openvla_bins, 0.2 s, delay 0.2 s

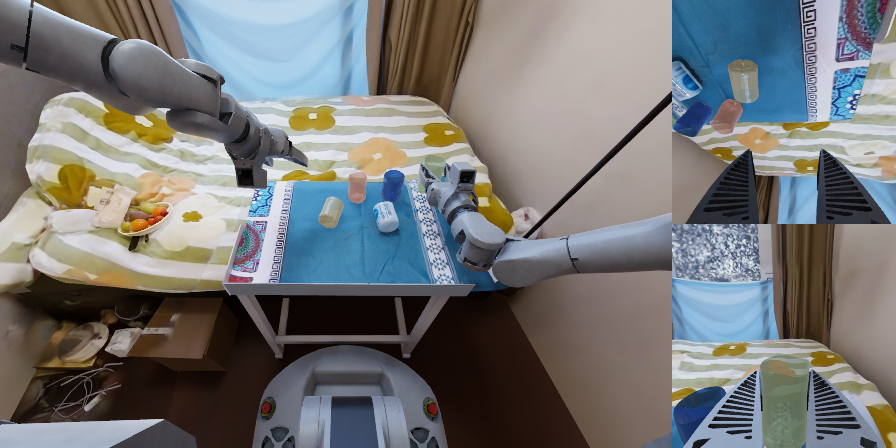R 289 -166 801, 0 -62 78, 100 0 0, 62. L -124 -160 701, 20 2 98, -98 -5 20, 86. Base. Head 0 51. Camera 631, -1 -65 -76

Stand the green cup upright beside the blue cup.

128 130 131 129 128 128 123 128 128 128 128 128 128 186 128 128 128 128 128
